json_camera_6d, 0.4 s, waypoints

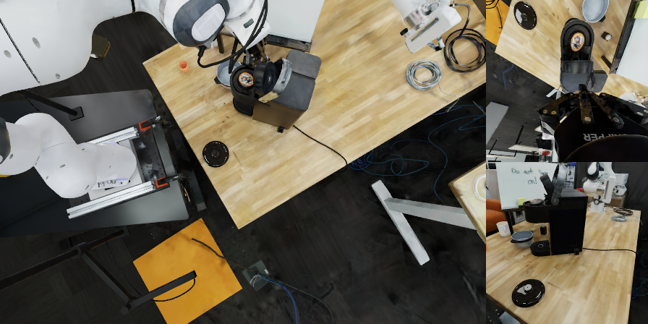R 54 -288 679, 34 15 93, 29 -96 5, 0. Camera 1126, 0 -7 -100
{"arm": {"position": [0.054, -0.288, 0.679], "rotation": [-0.897, -0.250, 0.365, 0.288, -0.956, 0.054], "gripper": 0.000}}

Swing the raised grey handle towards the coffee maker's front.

{"arm": {"position": [0.167, -0.259, 0.685], "rotation": [-0.917, -0.266, 0.297, 0.298, -0.952, 0.065], "gripper": 0.000}}
